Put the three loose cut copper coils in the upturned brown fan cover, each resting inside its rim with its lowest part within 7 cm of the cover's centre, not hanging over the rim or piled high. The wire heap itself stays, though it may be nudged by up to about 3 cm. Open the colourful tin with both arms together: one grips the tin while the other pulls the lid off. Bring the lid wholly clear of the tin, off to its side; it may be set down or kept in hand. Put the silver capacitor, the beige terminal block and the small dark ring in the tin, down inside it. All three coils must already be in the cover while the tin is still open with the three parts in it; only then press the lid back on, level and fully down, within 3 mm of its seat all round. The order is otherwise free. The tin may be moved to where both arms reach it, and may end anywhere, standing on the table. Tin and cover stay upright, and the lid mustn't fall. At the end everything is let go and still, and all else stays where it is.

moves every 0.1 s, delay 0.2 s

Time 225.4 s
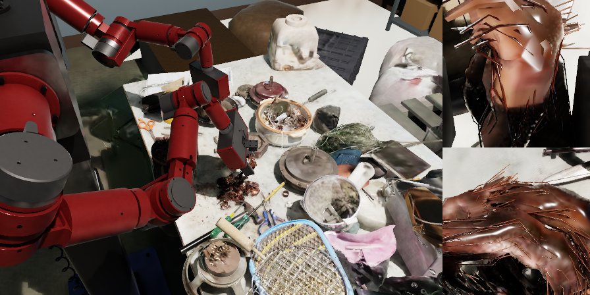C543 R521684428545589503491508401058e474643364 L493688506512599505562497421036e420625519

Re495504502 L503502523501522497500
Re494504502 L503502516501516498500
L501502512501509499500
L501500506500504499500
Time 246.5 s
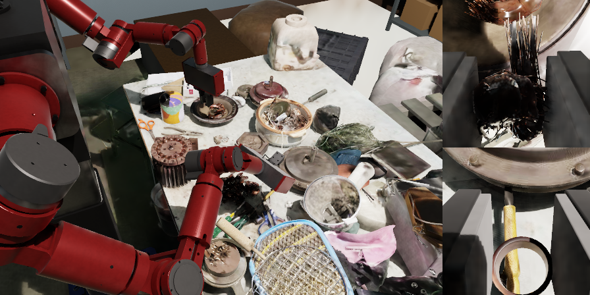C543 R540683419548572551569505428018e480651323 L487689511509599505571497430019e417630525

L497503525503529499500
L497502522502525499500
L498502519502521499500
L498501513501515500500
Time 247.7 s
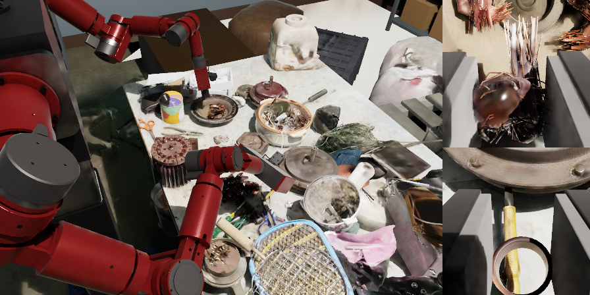C543 R540683419548572551569505428018e480651323 L485690525513599502515500401019e412632540

hold
hold
hold
hold
R496500505499500501500 L500504500
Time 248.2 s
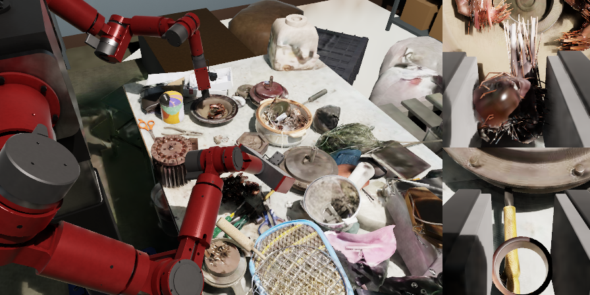C543 R540683419548572551569505428018e480651324 L485690525514599502515500401019e411632540

R491500511498499501500 L499508499
R482499523496497503500 L499515499
R476499531495496504500 L499521500
R470497542494495505500 L498524500
R464497547492495506500 L498525500
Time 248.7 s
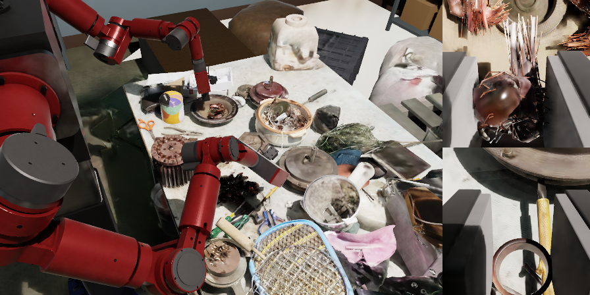C543 R535684425544576548571504429018e481649330 L485695525514599502515500401019e411634539

R462495551492495506500 L498520500
R462496551493494506500 L499514499
R462496550493493506500 L500508499
R462497548493493505500 L500504500
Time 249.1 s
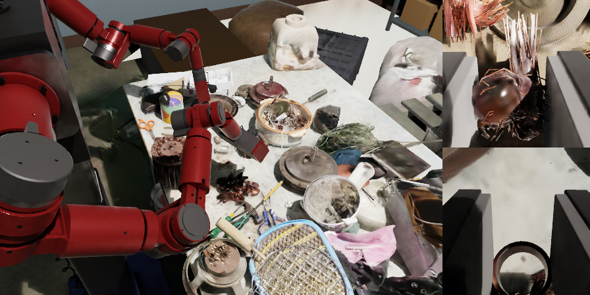C543 R520684443533585541575503434018e481643351 L485703525514599502515500401019e409637538

R459498546494489502500e476482549 L500502500500500500514
R455500543495485500500e472485543 L500501500500500500509
R451504540497481499500
R451506537498478497500
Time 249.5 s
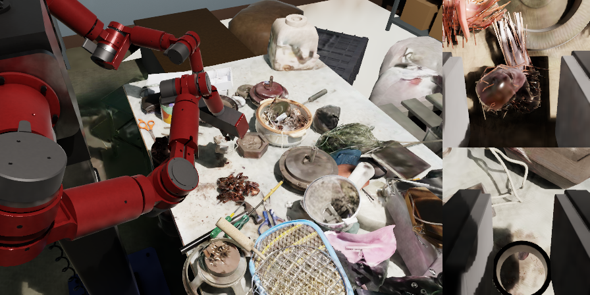C543 R504683462523590536583501444018e475635371 L485705524513599502515500401028e409637538

R454511531499478496500 L500495500
R457514528499479496500 L500490500e499502498
R468523521499485497500 L500480500e501499500
R477529515499490498500e489491511 L500473498
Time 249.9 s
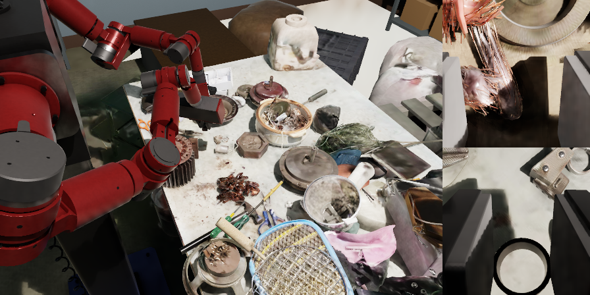C543 R485687477515590540596496473018e465631382 L485704525513599502515500401028e409637538

R487534506499495499500e497490507 L498466503500502497500
R503533500 L494462506500503495500
R503528499 L484467514500506489500
R501520499e499491506 L477472519500510484500
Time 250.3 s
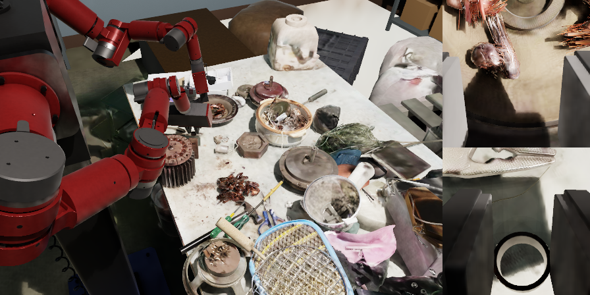C543 R476700483512590541599494486018e460628387 L484691525516599501513499401028e407637541

R502511499 L465481526500514480540
R504505499 L459485529499517477540
R500502500500499500514 L456493526497520478534
R501500500500499500513e504495501 L458498520496522479514e407400604
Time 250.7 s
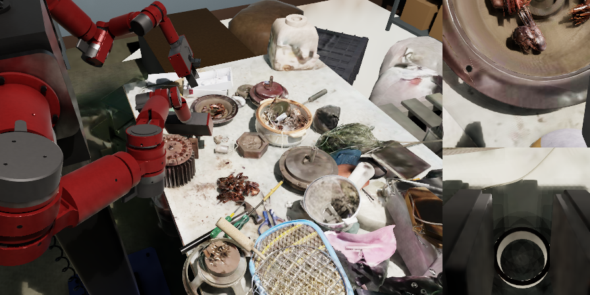C543 R476707482512590541599493485018e458626389 L474679532542591495494497400054e389642558

R502500500 L461506512494525483500e424372596
L449513515493532485500e434379568
L446515514489535484500e453408537
L454513513488534482500e465468511
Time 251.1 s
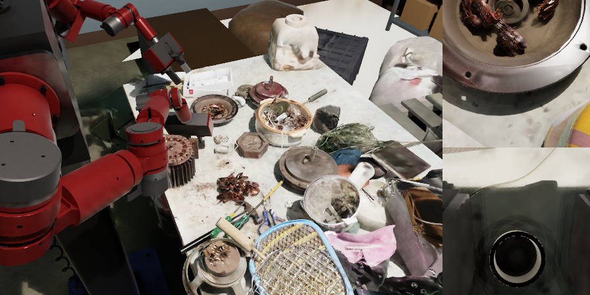C543 R476707482512590541599493486031e459625389 L463677533560574471460496408078e361629582

L467505511487532479500e473508497
L472500504484533476500e479532489
L479492498483530475500e486536487
L486485493483525476500e492534486
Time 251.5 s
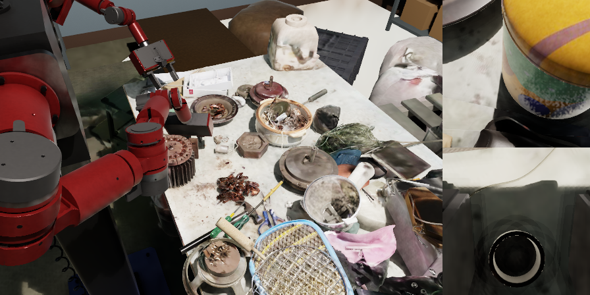C543 R476707482512590541599493486031e459625389 L448686536549569447432493427078e351616588

L494483493486516481500e495525490
L501488497492505489500e498513494
L502497500498500498500
hold
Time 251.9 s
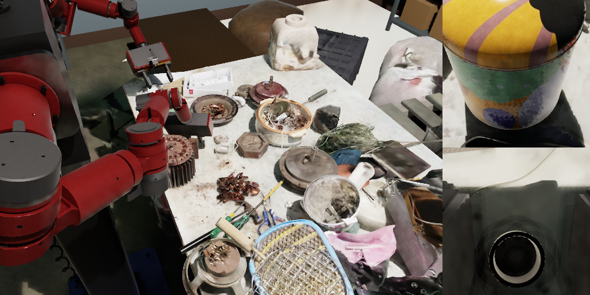C543 R476707482512590541599493486031e459625389 L443683534546550426415500448078e348625585

hold
hold
hold
R500496500 L501504498499499500500
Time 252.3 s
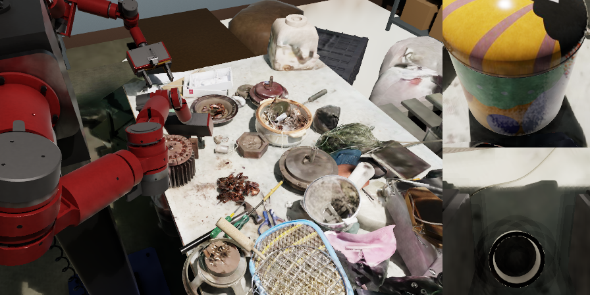C543 R476707482512590541599493486031e459625389 L444683534546549426415501448078e348626584

R500491500 L502508496499498499500
R501481500 L503517491498497498500
R501473500 L504524488497495498500
R500465503 L505530484496494499500
R497461505e505496498 L506532482496493498500
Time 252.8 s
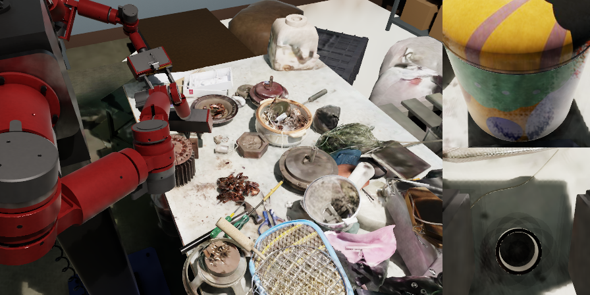C543 R476702482512590541599493486031e463622388 L445688532550546427417501444078e348630582

R489466509503500501500 L506526483497494498500
R483473513505499501500 L505520486497496499500
R480481515508498500540 L506512489e502517488
R475488518512497501540 L506506490
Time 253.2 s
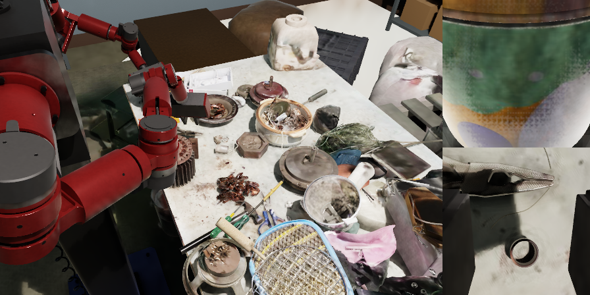C543 R474687485512589543599494486031e467620387 L448700526558541430423501437078e347640577

R475496517515496501531e500527487 L505502492
R474501517516496501511e495536484 L505501494
R470505516517496503500 L504501496
R472505516517496502500 L502500498
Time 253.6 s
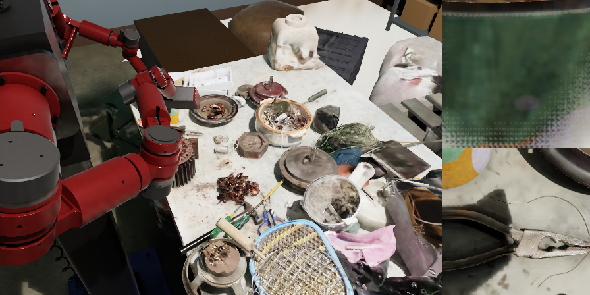C543 R464682493510579561599495490076e467626383 L450702522559541430423500436078e348644574

R476505513515496501500 L501500499500500500495
R479504511513497501500 L500500500500500500495
R486504507508498501500e485519493 L500500500500500500487
R490504504505499501500 L500500500500500500487
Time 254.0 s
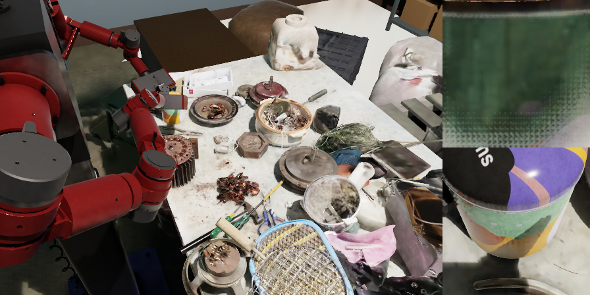C543 R453682500504561579600499496077e463638378 L451703522559540430423500436078e349644573

R494502503 L500500500500500500488
R498502500
L499500499500501500490
L498499498500503500490
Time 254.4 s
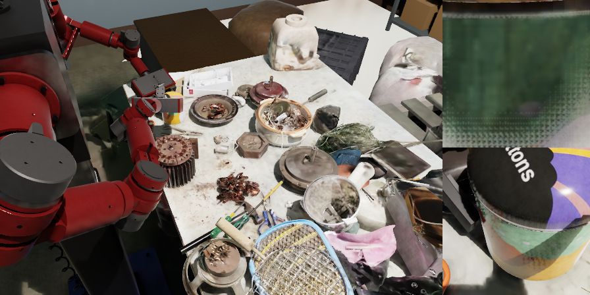C543 R450683502502556583600500497077e459643376 L451703522559540430423500436077e349644573

L497499497500506500490
L496499496500508500490
L496499496500508500490
L496499496500508500490
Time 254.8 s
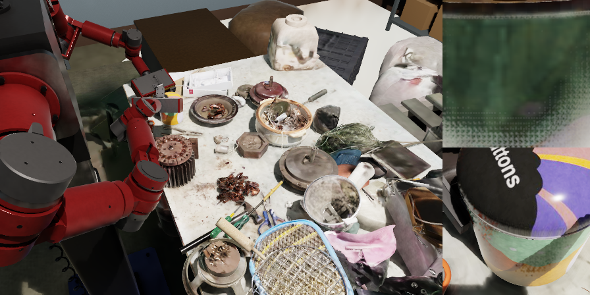C543 R449683502502556583600500497077e459643376 L449703521554541426419500441077e351644573

L497500497500506499490
Re504496501 L499500498500504499490
Re504496501
hold
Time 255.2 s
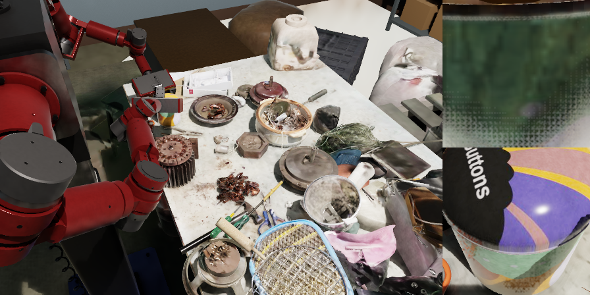C543 R449684502502556583600500497077e459643376 L447703519546540421414500450077e354645573

hold
hold
hold
hold
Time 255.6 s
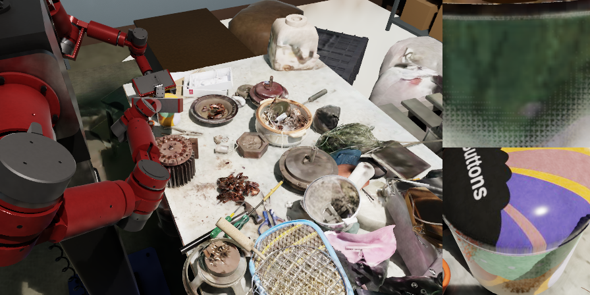C543 R450684502502556583600500497077e460642376 L448702519546540421413500450077e355645573

hold
hold
R500502502499500500500
R500504504498499500500
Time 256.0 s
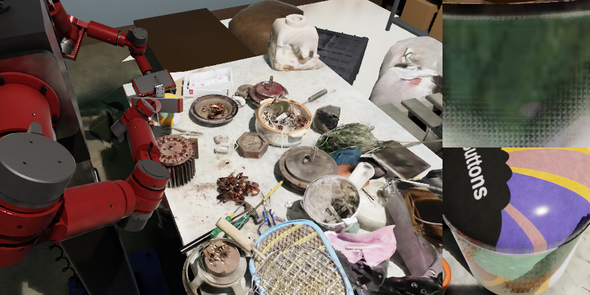C543 R450684502502556583600500497077e460642377 L447702519545540421413500450077e355645573

R500507507497499500500
R500510510496499499500
R499511510496499499500
R499510509497499500500
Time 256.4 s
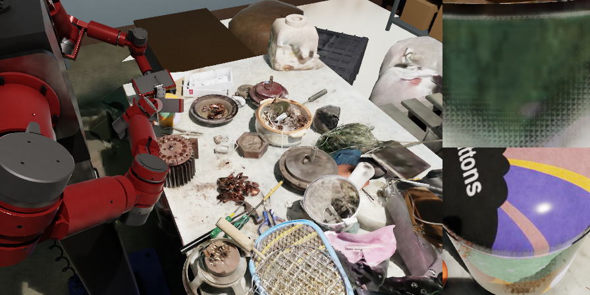C543 R450687504501559581600501498077e459639379 L447702519545540421413500450077e355645573

R499509507
R500508505
R500506503
R500505503
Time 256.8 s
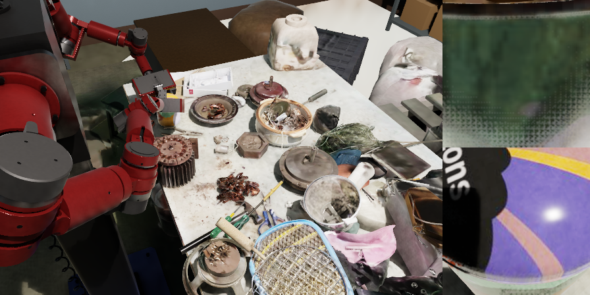C543 R450691507500562579600500499077e455636385 L447702519545540421413500450077e355645573

R500503502
R500501501
R500500501500500499494
R500500500500500499494
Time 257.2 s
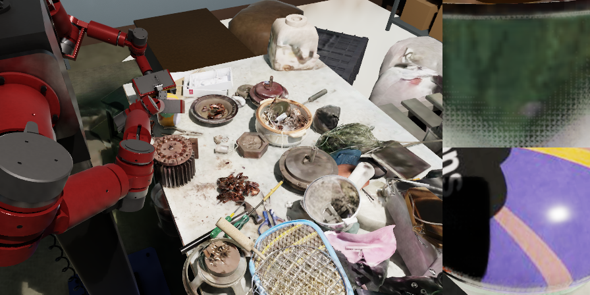C543 R450692508500562579600500499078e452635386 L448703519545540421413500450077e355645573

R499500500500500500491e504496501
R500500500500499500491e504496501
R501500500500499499492
hold
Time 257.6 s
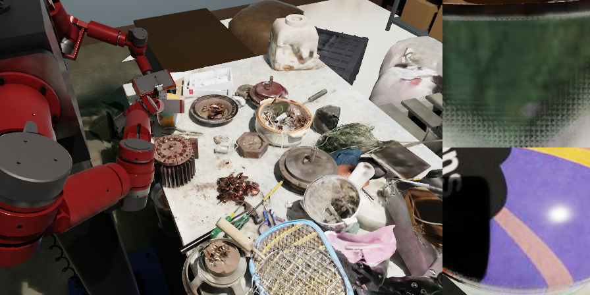C543 R449692508501562579600500499077e453635386 L447703519545541421413501451077e355645573

hold
hold
R500499500
R500498500
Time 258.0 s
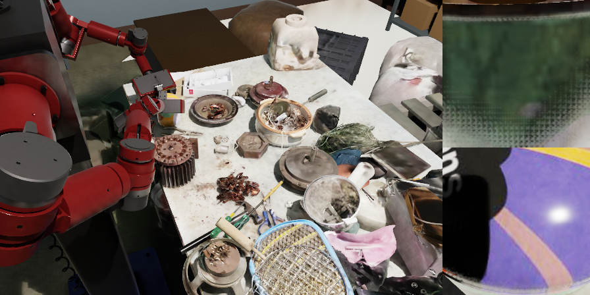C543 R450692508500562579600500500077e453634386 L447703519545540421413500451077e355645573

R500496500
R500494500
R500490500
R500488499
R500483491
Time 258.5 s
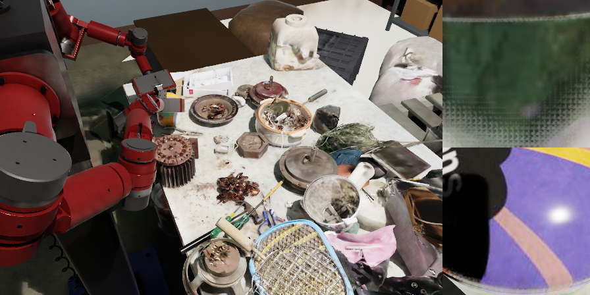C543 R450691508501562578600500500077e455634385 L448702519545540420413500451077e355645573

R500480484
R506477473
R509475464
R518478457502500500490e529521457 L500501500500500500514
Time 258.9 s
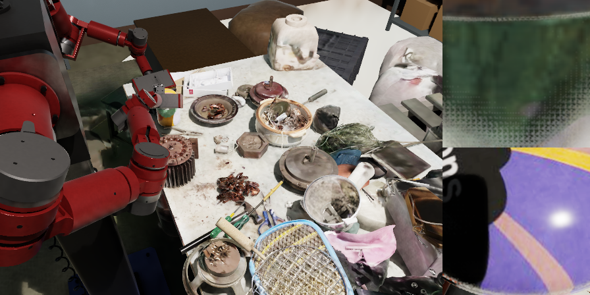C543 R449683503500562578600499500078e462635380 L447702519545540420413500451077e355645573

R525481453504500500490e525525451
R530488451504501502490 L498500503
R536491451503501501490 L497500505
R538494450503501500490 L495495509503500501500
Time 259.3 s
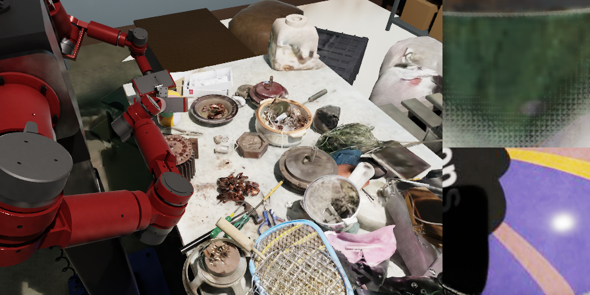C543 R456674485500559581600500501079e475642363 L447702519545540420413500451080e355644573

R538495450 L494490511505500502500
R539498450501501500490 L493479512509499505500
R539498450 L494469512513498508500
R539501450 L498463505517498510500
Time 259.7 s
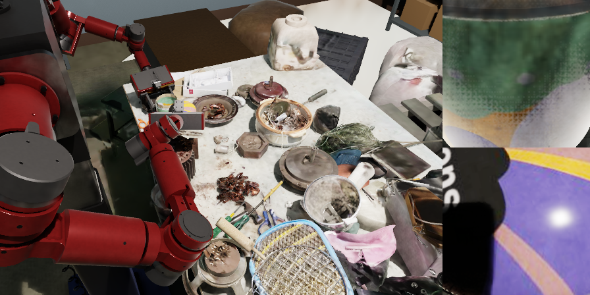C543 R470671465499556583600500501079e484643340 L446699522545546423414500450080e354639577

R539501450 L505459497519498511500
R539501449 L516464485517497509500e527477506
R539501449 L526471477514496507500e535508491
R535501455e509463456 L533479464510495506500
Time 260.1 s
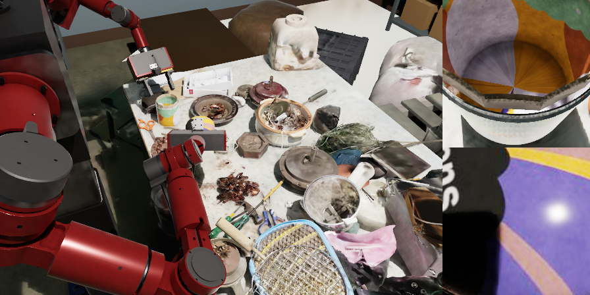C543 R485671444499555584600501501079e490637318 L446685523538570439416498445079e359620586

R531500461e508461464 L539484458508494505500
R524500472 L541487455508493504500e563531458
R516499482 L541488454508493504500e563530447
R507499492 L540495451504490504500
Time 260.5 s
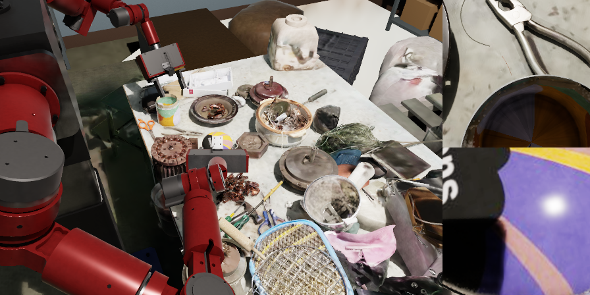C543 R498671427499555583600501500079e493625301 L460678510535583456423499437079e379625578

R504499497 L540500454504487504500
R500500500 L538509458503483503461e538523435
L538515458502481501461e527530428
Re503493501 L535522455499479502477
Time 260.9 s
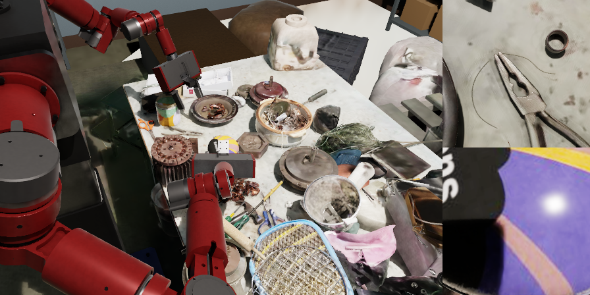C543 R501671424500555583600500500079e494620298 L477678493536589471437501423071e401633556

Re504491501 L535523458499477502495
L530520465500480501500e512509433
L525517469500484501500e506507436
L515513475499489501500
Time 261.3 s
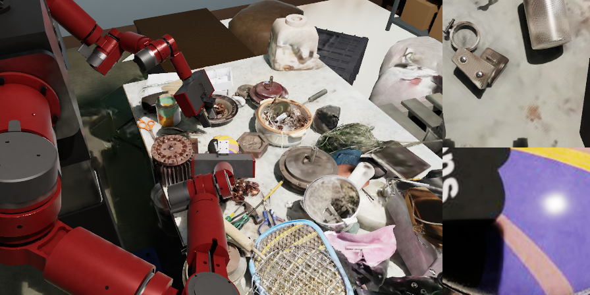C543 R501671424500555583600500500079e494619298 L493687479542589485466501406042e410640529

L509507483500493501500
L505503493500496501500
L502499497e498503490
Le496505494
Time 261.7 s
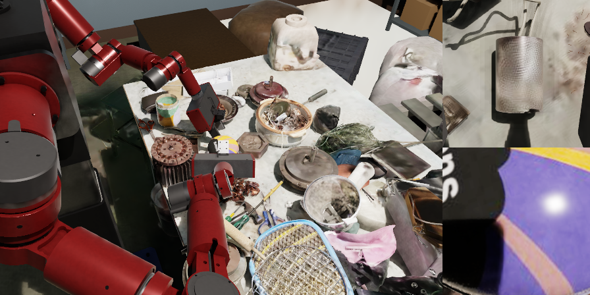C543 R501671424500555583600500500079e494619298 L499692471543590492480500402041e412641512

L499501498
hold
hold
hold
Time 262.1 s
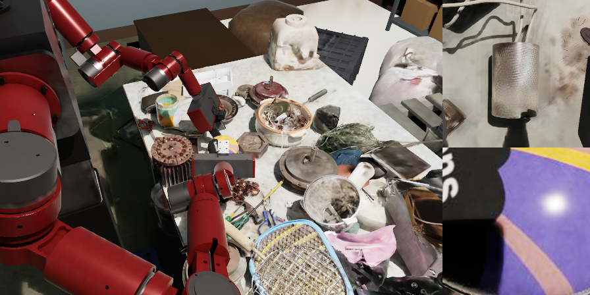C543 R501671424500555583600500500079e495618298 L499691470543590492481500402041e412641510

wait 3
L500505499
L500510499
L501519499500501500500
L503526499e493509488
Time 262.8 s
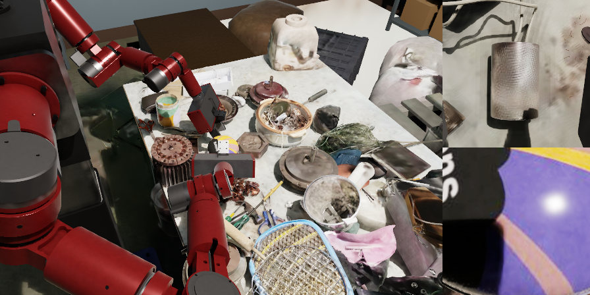C543 R501671424500555583600500500079e495618298 L499693470543590492481500402041e412641509

L505529500e494506485
L505529496499501500500
L505521498
L505515499
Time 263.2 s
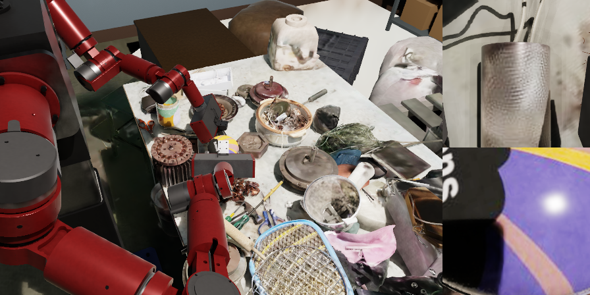C543 R501671424500555583600500500079e495618298 L501704470543590491480500402041e410643506

L504508499
L502504499
L501502500500500500479
L501500500500500500479
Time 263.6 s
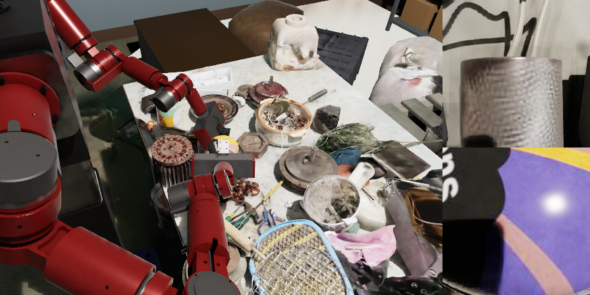C543 R501671424500555583600500500079e495618298 L503709469543590491479500402041e411642504

L500499500500500500492
L500499500500500500493
L500500500500500500494
L500501500500500500494
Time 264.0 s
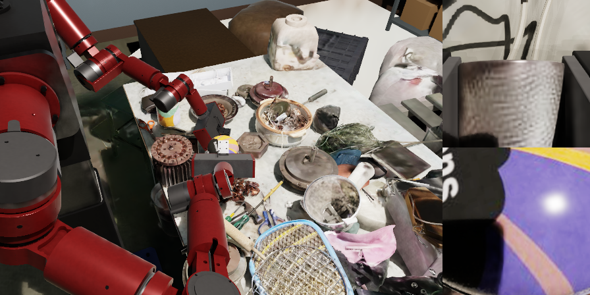C543 R501671424500555583600500500079e495618298 L503709469543590491479500402027e411641504

hold
hold
hold
hold
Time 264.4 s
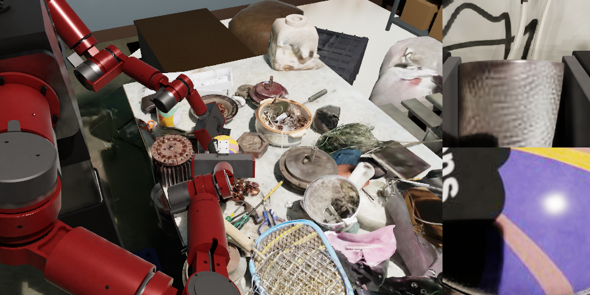C543 R501671424500555583600500500079e495618298 L503710469543590491479500402027e411641504

R500500500500500500507 L500494500500500500507
L500489500
L498478502
L496468504500500502500
L489460510501500504500
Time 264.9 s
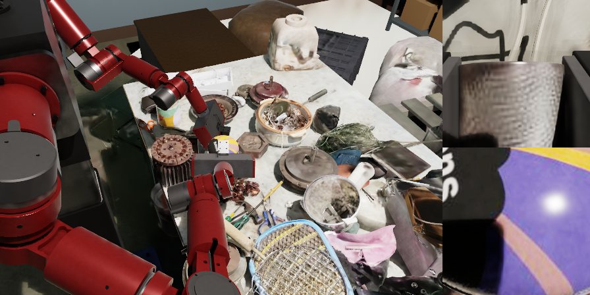C543 R501671424500555583600500500079e495618298 L503706469543590491479500402027e411641505

L483454516502500506500
L475458523502500508500
L470460528502500510500
Re502495501 L465470533502500512500
